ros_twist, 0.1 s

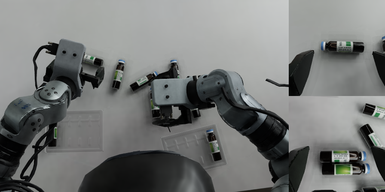R 224 -21 39, -1 70 -72, 100 0 -2, 80. L 323 130 40, 63 -24 -73, -37 -93 -1, 79. Camera 118 11 723, 18 -1 -98, -8 -100 0

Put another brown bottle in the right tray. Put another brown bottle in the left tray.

right_twist: {linear: {x: 0.006, y: -0.020, z: -0.003}, angular: {x: -0.04, y: 0.02, z: -0.01}}
right_gripper: {position: 0.080}
left_twist: {linear: {x: 0.004, y: -0.006, z: -0.002}, angular: {x: 0.00, y: 0.00, z: 0.00}}
left_gripper: {position: 0.080}
